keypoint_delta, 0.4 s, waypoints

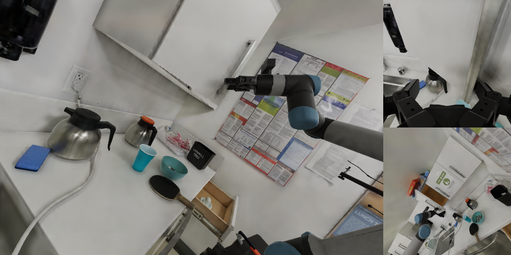R 80 -120 608, -86 47 21, 24 0 97, 85. Camera 433, 9 15 98, 85 -52 0

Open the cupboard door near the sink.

R507501460497499530515499515
